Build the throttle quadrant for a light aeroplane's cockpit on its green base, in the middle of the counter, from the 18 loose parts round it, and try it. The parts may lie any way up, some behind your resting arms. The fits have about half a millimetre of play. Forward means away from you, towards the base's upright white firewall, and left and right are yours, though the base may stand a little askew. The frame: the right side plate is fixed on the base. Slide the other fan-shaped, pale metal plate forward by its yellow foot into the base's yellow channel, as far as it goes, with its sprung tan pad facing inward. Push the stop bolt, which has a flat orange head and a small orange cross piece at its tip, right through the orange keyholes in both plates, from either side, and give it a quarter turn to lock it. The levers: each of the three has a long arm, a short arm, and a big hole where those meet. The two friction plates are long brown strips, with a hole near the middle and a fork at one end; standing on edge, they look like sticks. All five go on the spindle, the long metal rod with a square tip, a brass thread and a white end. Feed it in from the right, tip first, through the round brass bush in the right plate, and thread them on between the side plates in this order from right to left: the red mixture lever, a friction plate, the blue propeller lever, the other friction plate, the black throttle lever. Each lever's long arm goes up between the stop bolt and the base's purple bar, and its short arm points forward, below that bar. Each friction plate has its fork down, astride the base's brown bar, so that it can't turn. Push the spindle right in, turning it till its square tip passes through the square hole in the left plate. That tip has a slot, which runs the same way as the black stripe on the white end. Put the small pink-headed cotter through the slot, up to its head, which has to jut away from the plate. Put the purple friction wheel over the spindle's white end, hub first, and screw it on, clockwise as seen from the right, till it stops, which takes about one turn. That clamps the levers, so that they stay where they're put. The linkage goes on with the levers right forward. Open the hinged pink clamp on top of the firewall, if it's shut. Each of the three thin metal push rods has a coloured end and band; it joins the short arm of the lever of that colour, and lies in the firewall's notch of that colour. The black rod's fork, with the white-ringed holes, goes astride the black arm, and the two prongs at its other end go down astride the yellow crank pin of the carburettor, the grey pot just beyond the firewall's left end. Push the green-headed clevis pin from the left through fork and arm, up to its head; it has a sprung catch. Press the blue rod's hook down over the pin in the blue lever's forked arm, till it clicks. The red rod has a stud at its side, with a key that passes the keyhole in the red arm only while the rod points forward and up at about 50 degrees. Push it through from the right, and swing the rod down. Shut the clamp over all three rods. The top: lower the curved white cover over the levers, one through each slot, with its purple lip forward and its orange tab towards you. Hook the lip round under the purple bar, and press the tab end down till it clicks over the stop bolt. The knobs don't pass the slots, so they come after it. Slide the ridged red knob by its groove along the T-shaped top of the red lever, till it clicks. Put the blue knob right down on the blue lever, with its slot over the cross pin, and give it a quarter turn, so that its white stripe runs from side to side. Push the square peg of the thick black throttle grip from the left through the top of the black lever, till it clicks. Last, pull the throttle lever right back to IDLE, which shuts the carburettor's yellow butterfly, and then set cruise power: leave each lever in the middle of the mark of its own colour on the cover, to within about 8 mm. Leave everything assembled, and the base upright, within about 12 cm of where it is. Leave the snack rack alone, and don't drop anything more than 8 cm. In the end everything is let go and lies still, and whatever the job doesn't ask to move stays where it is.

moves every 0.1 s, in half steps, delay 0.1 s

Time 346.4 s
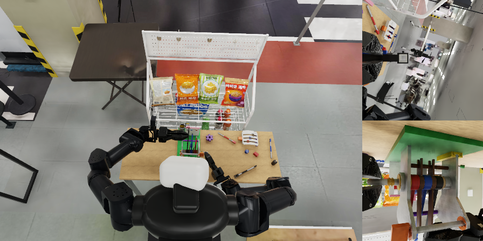C560 R535817382455500589498400499011e614751307 L508783396600499494494469405013e402748331

R492500499
R494500499
R494500499
R494500499
R494500499
R494500499
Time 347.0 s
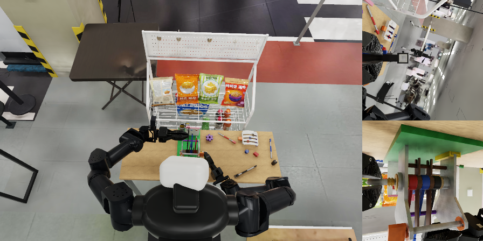C560 R534817382455500589498400499011e614752307 L508783396600499494494469405013e402748331

R496498499
hold
R500500500
hold
hold
